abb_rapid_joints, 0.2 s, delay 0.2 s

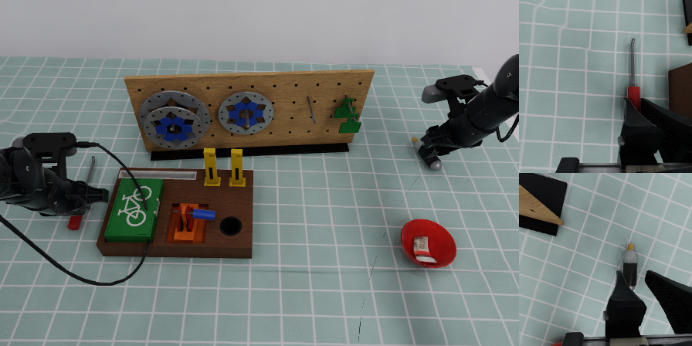R joints -7 130 -103 14 51 -34, 518 -324 41, 32 12 -94, 33 -94 -1, 42. L joints 2 104 -52 -9 15 10, 391 331 17, 44 2 -90, 5 -100 0, 18. Camera 34 32 551, 63 -2 -78, 0 -100 3
T_ROB_R: MoveAbsJ [-6.7,129.5,-103.3,14.4,50.9,-34.0], vmax, fine, tool0;
T_ROB_R: g_MoveTo 41.6;
T_ROB_L: MoveAbsJ [1.8,104.0,-52.5,-8.8,14.6,9.7], vmax, fine, tool0;
T_ROB_L: g_MoveTo 17.8;

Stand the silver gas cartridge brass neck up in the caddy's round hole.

T_ROB_R: MoveAbsJ [-5.6,131.5,-103.8,14.2,48.2,-33.4], vmax, fine, tool0;
T_ROB_R: g_MoveTo 41.7;
T_ROB_L: g_MoveTo 0.0;
